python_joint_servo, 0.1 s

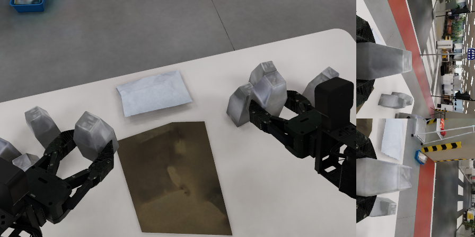R joints -4 -39 10 -121 -50 40 -23, 556 -234 158, 88 15 -45, 16 -99 0, 49. L joints -7 34 -12 -115 28 28 -22, 540 108 192, 70 -66 -26, -69 -72 -1, 49. Camera 232 42 745, 48 -14 -87, -27 -96 0
right.servo_j([-0.070, -0.680, 0.180, -2.108, -0.875, 0.706, -0.400])
right.gripper.move(0.049)
left.servo_j([-0.115, 0.589, -0.209, -2.000, 0.482, 0.497, -0.386])
left.gripper.move(0.049)

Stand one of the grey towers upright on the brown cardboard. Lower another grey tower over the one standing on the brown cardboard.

right.servo_j([-0.092, -0.685, 0.204, -2.126, -0.852, 0.724, -0.333])
right.gripper.move(0.038)
left.servo_j([-0.125, 0.538, -0.277, -1.901, 0.421, 0.413, -0.384])
left.gripper.move(0.038)
